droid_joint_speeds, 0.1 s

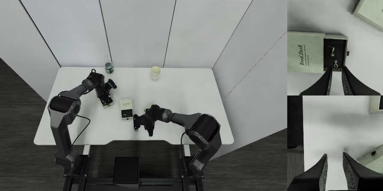R joints 49 101 -53 0 40 -49, 208 -66 62, 7 9 -99, 99 13 8, 24. L joints -15 116 -82 1 61 41, 372 206 70, -2 1 -100, -83 -56 1, 16. Camera -118 -26 941, 52 -2 -85, 1 -100 3

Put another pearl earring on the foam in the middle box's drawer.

[-0.12, 0.22, -0.20, -0.01, 0.12, -0.36, 0.75, 0.00, 0.00, 0.00, 0.00, 0.00, 0.00, 0.84]
